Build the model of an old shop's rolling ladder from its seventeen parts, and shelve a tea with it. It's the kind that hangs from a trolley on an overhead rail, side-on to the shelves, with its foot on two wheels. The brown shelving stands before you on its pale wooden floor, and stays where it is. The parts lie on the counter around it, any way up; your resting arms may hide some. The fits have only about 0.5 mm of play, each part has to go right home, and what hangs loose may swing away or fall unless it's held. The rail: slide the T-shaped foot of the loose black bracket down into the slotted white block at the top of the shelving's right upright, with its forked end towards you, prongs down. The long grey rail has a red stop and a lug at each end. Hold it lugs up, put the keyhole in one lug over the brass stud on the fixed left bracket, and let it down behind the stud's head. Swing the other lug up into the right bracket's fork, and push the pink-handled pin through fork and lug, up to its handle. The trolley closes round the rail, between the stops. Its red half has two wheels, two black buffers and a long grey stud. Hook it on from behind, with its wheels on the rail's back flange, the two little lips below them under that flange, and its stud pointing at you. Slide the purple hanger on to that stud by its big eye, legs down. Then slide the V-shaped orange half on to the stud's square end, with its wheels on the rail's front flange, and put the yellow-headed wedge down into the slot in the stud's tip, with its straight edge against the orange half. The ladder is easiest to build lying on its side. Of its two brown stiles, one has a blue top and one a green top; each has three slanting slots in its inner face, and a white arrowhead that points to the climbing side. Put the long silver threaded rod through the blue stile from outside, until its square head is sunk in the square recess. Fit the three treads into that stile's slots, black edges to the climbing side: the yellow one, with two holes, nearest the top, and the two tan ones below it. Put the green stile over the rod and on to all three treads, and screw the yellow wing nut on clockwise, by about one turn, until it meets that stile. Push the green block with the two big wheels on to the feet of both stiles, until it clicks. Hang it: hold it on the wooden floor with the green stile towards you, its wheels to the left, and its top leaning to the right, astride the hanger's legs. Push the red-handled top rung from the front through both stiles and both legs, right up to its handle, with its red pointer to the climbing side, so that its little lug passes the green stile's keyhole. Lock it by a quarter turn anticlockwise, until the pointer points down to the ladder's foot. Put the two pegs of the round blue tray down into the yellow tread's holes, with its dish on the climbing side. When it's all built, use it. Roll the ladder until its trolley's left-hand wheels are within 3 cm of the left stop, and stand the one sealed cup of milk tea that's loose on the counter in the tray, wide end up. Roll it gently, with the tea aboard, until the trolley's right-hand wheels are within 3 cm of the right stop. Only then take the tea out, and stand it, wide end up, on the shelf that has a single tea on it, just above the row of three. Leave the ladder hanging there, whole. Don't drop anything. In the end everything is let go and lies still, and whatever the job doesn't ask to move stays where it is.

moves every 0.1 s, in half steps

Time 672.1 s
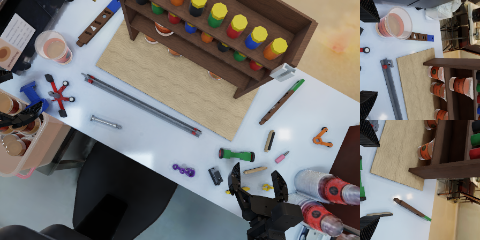C583 R571669234515560579598503479106e510655129 L414666287556559558572499431105e355626172

R495508493496492501500 L522514507496506501500
R489518487492484501500 L543530513494514502500
R490524478489482500500 L559534517494520500500e455522588
R486526477488480502500 L561540517492518501500e459522595
R488526477488480502500 L560540515491520503500
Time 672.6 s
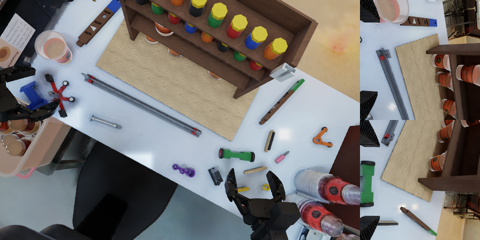C583 R567673230503565576600503494106e516651123 L426675290562563547563496422105e348631189

R495516485494488500500 L539524509494514502500
R491516482491488499475e524476470 L541520509497512503500
R484518478489484498475e533468467 L554532509496514506500
R486520471486482496479 L567534510494520508500
R489514481489488500490 L544522506496514506500
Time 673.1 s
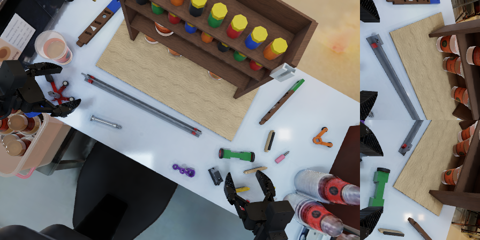C583 R563677226494571570600502506083e522645117 L437682292564568536553495415105e347636207

R489512481491486499478 L546518505498514507489
R481514477489482500479 L556528502498516511489
R479518471485482499484 L570530499498520513490
R487510481490488497493 L547518500499514509495
R485508482490486497478 L548516498499514509487
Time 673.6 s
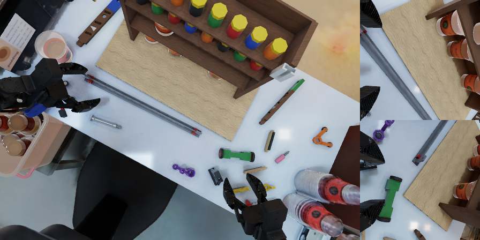C583 R559680221486577562598502520059e528638112 L451688293561575526541498409093e352640228

R477510476486480496479 L557526495498518513488
R476510474485478495484 L568526493498522513490
R474510475485478495490 L567522491498524513483
R474508473485478493494 L568522489499526515487
R477506478487482494500 L556518491501522515490
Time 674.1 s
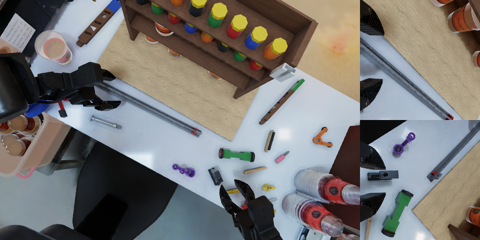C583 R554682215480585548593501537038e536631109 L466695290555583513522501402071e364642248

R478524499493488498500 L557516488501524515484e558486579
R482544515496494499500 L564520482500530517487e571478587
R488534513 L541512490503520514491
R493512505 L537508491503520516485
L543512485501526521487
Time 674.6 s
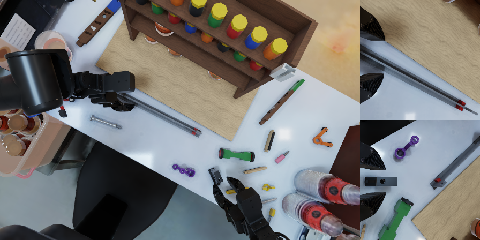C583 R550687216478587545591502541038e539630111 L478699286544590502501502400052e379638265

L546506486504530524480
L534502488505530526486
L519494493507530525482
L506490500509530525488
L491482503511530526492e553418553
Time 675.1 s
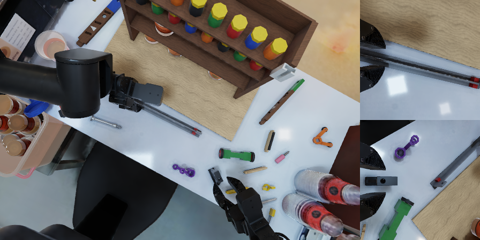C583 R551688216478587545591502541038e539630111 L483698282522597496474502404028e398626279

L483478506511528526500e551414548
L481472511514524527500
L479472507516522526500
L489482504510514516500
L496502506505506507500
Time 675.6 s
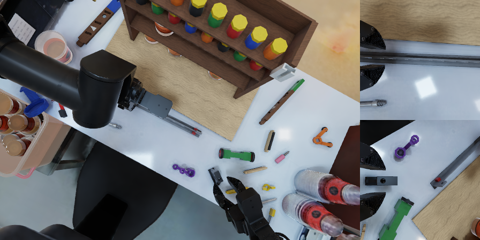C583 R551688216478587545591501541038e539630111 L479693283503600503457504410026e409610287

L497516503
L498518501
L500516500
L500512500e508488504
L500512500503502501500e510484505
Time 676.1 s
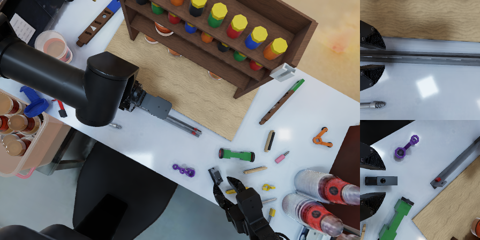C583 R551688216478587545591501541038e539630111 L479697283502600503456504410026e410610287

L499508504
L499510498
L499508498
L502506499
Le505490502
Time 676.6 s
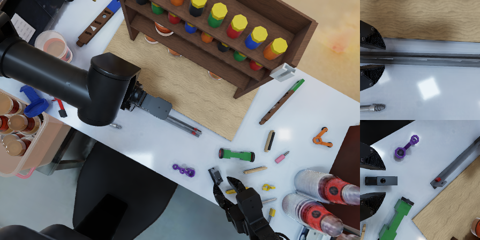C583 R551688216478587545591501541038e539630111 L479699283502600504456504411026e411610287

Le505490502
hold
hold
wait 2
R496514508502500499500
R492528513504498501500
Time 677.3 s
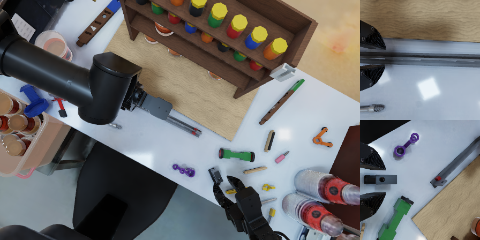C583 R551689217479586546591500541038e539631111 L479699283502600504455505411026e411608287

R486534515
R489534517
R489526517
R492520513
R496510506500500500463
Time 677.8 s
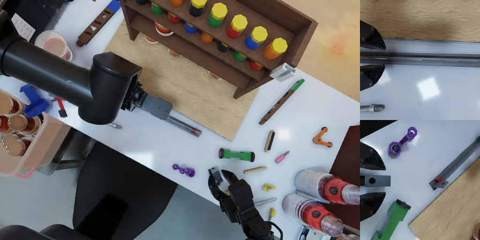C583 R549696221478586546591501542032e538633113 L479699283502600504455505411026e411608287

R499504503500500500463
R498500501500500500473
R498500501500500500483
R498500501500500500483
R498500501500500500483
R498488501
R498476501
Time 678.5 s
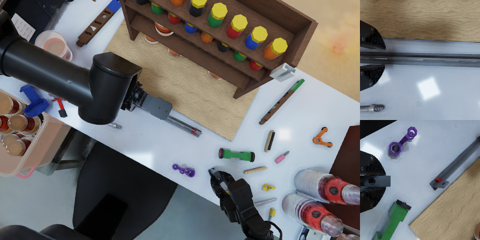C583 R548695220478586546591501541018e539633114 L479699283502600504455505411026e411608287

R499460503
R501452502
R501448504
R501448504
R499466504
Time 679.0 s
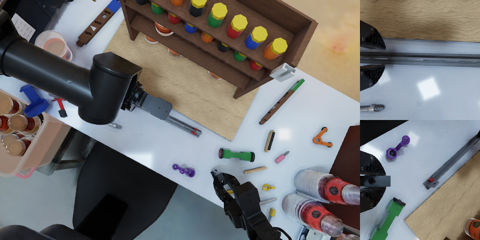C583 R548686220478586546591502541018e541632114 L479699283502600504455505411026e411608287

R499486504
hold
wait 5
Re519476493
Re537454489
R507502495e543442489
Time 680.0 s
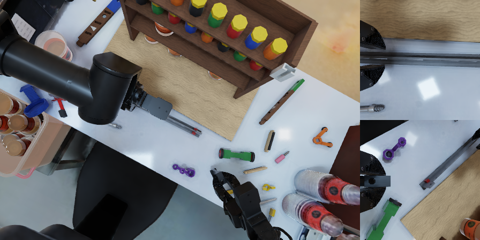C583 R547683222477585547591501542018e546627114 L479699283502600504455505411026e411608287

R508504493e539440490
R508504493e538440495
R507504495
R507504495
R503502497
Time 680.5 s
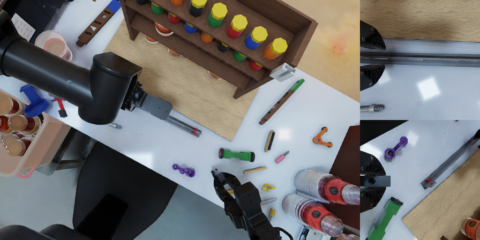C583 R548684221478586546591501542018e552617112 L479699283502600504455505411026e411608287

hold
hold
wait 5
R503488516509502501490
R506476530517506500490
R513462544526510501490
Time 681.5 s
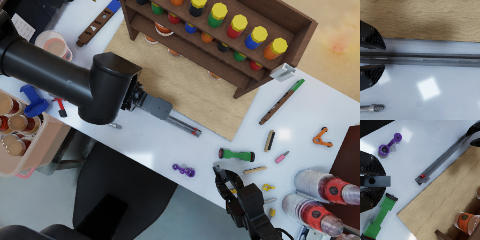C583 R549682224479583551592499540018e550618111 L479699283502600504455505411026e411608287

R514450557534510501490
R519444559536512500490
R516442558537514502490
R516440556539514501490
R514440552536514500490
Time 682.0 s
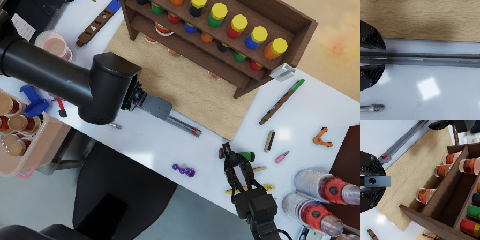C583 R553666240486559579596487526018e537629109 L479699283502600504455505411026e411608287

R511440549534514501490
R508434548536514500490
R507434544536514500490
R505432543536514500490
R505428543536514500490
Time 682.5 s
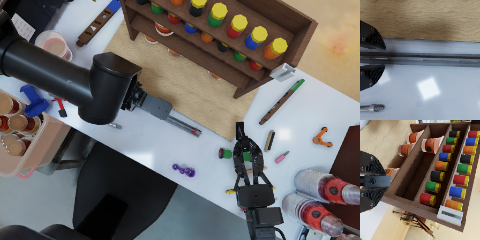C583 R556650250497534594598481510018e527637110 L479699283502600504455505411026e411608287

R504428541536516500490
R503426537536516500490
R500424536534514501490e473532526
R501422534534516501490e477532531
R501420534536516500490
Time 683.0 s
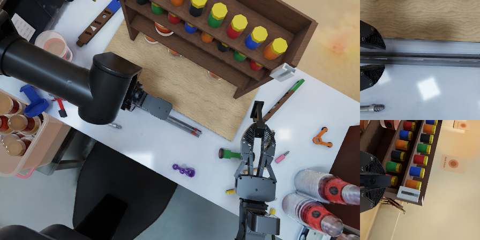C583 R558629260514499599597480487018e519646118 L479699283502600504455505411026e411608287

R501420532537514502490
R501420532535514503490
R502418531535516503490
R502416531537516502490e509528556
R504420535535516503490e523526564
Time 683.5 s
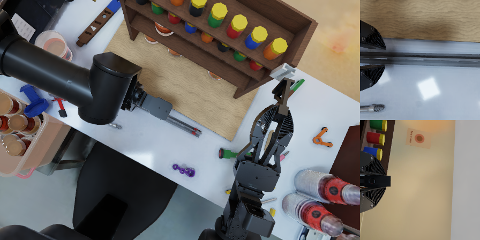C583 R560608267529469590593489466018e516655131 L479699283502600504455505411026e411608287

R501426540532516501490
R506426540533516503490
R508430542534514505490e527520588
R504470528522510503490e540504547
R494510519508502499490
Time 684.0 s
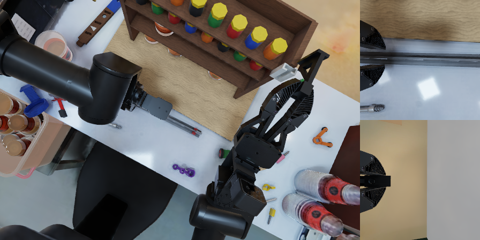C583 R563595274541449576588501453018e520659147 L479699283502600504455505411026e411608287

R495520510
R499516504
R498514501e529492492
R499518503e532490489
R495514504
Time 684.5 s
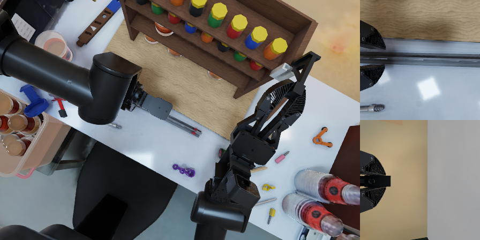C583 R563600275541449576588501453018e524658146 L479699283502600504455505411026e411608287

R497512503
R498512501
R498514501
R498514501e513494495
R498508501e516494497
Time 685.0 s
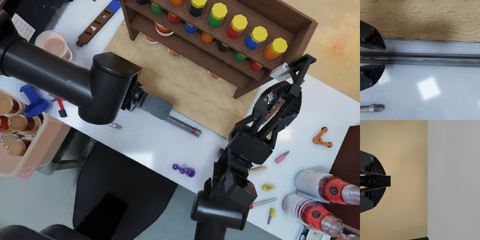C583 R563603275541449576588501453018e524658145 L479699283502600504455505411026e411608287

R497502503
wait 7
R500498500
R500504500
R499510498
R500514500
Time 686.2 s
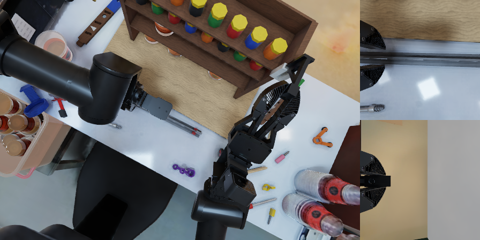C583 R562603275541449576588501453018e525657145 L479699283502600504455505411026e411608287

R500518500
R500522500
R500530500
R501536502
R499538503
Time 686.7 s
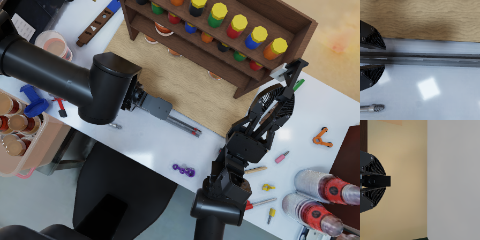C583 R562609275541448575588501453018e525658145 L479699283502600504455505411026e411608287

R499536503e506498498
R501532502e508498499
R499524503
R499512503
R499512503
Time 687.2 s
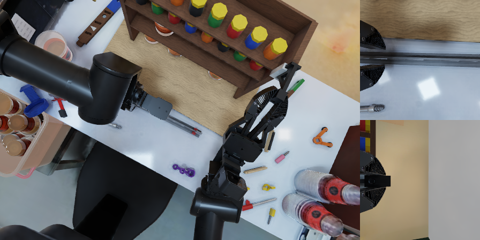C583 R562614275541449575588501453018e525657144 L479699283502600504455505411026e411608287

R501514502
R501516502
R499516503
R499518503
R501514502
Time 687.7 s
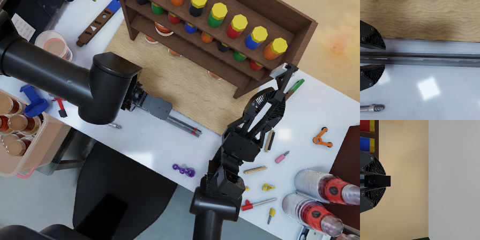C583 R562616275541449575588501453018e525658145 L479699283502600504455505411026e411608287

R501508502
R499506503
R499506503
R501506502
R501506502
R499506503
R499506503
R501506502
R501506502
R499506503
R499506503
R501506502
R501506502 L501516497499500504500
R499506503 L503532497500500506500
R499506503 L501540497
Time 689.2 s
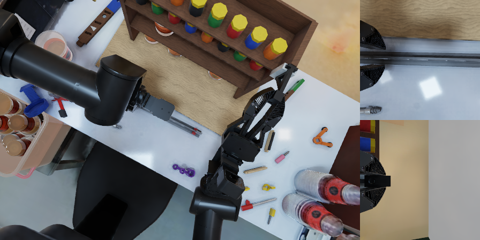C583 R562616275541449575588501453018e524658145 L480703283500600504455504411026e414609287

R501506502 L497540499
R501506502 L496532501
R499506503 L498526501e507494502
R499506503 L498514501500500500474e507490502
R501506502 L498502505502500499474
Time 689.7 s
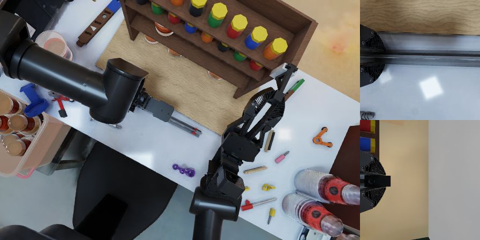C583 R562616275541449575588501453018e524658145 L480709283500600504455504411011e415611286

R501506502 L499500503500500500484
R499506503
R499506503
R501506502
R501506502 L500488500
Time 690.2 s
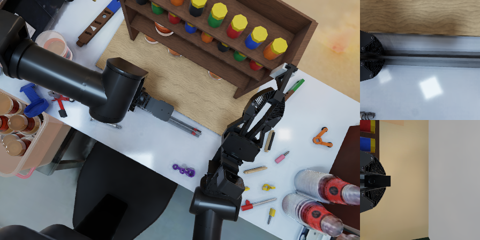C583 R562616275541449575588501453018e524658145 L480709283500600504455503411004e415610286

R499506503 L500474500
R499506503 L502458499
R501506502 L503448501
R501506502 L503464503e501470508
R499506503 L503486503e504480505
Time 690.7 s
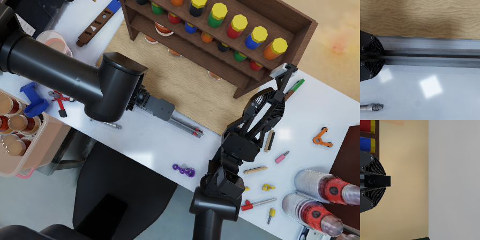C583 R562617275541449575588501453018e524658145 L479700283499600504455503411004e415605288

R499506503 L499498504
R501504502
R501504502
R499506503
R499506503
R501506502
R501506502
R499504503
R499504503
R501506502
R501506502
R499504503500502500516
R499504503500502500516
R501504502500500500514
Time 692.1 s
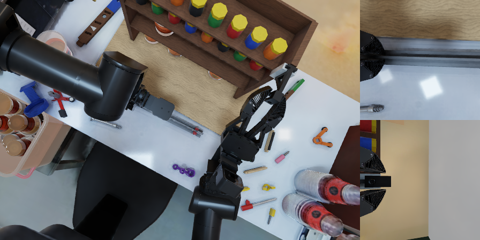C583 R562617275541449575588501452029e524658145 L479700283499600504455503411004e415604288

R500502500500500500507
hold
hold
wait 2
R490512484
R482522466
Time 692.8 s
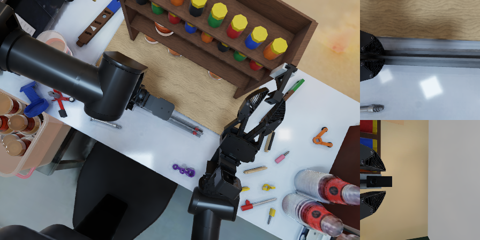C583 R562618274541448575588501452033e524658144 L479700283499600504455503411004e415604288

R476532457
R476532457
R489536462493502505500 Le510478503
R499540466488504508500 Le510472505
R517546469481508517500 L508474510
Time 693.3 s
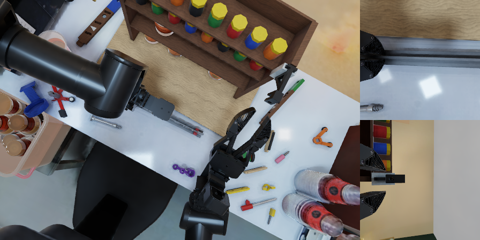C583 R559628264546455577587502450033e519655133 L480699283500600504455503411004e416600288

R528554471474512524500 L515452507499504503497
R528548471477510519500 L524436508
R527544474480508516500 L524432513499504503497
R529542475480508516500 L523432511497504503497e523426498
R529542475482508515500 L524432515e522424496
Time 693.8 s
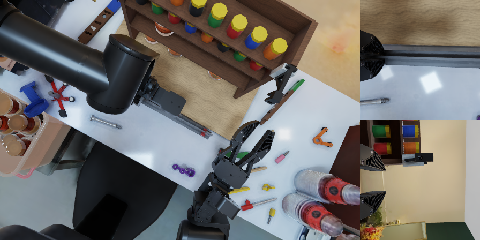C583 R566641258558480579581506442033e516651123 L485684284498600500452499412004e421587289

R532542476482508515500 L519430519501502502497
R534546475480508516500 L520430514
R520522484490506508500 L513458512
R519524483490506508500 L514456510503500503497
R528540477484506514500 L515442507e520448484
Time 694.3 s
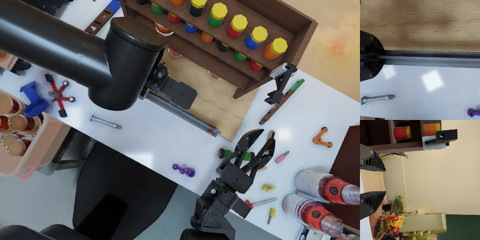C583 R572651253564499577577507436033e516648120 L489669285495600500451497413004e424575287

R534546471482508515500 L524428513503502501497
R523524481489506506500 L510458511
R523526481488504508500 L512458511
R529542475484506514500 L513444506501500504497
R537546468481508513500 L523426511
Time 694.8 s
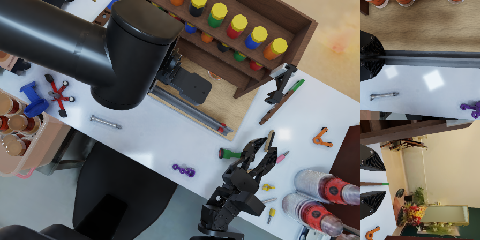C583 R579662247567517572572507431033e517646117 L493655287494600500451497413004e427564283

R523526481490504508500 L514456510
R525524481490504508500 L512458511504498501497
R529542473484506514500 L513444506
R537546466481508513500 L520428510505500502497
R525522481489504506500 L512456509
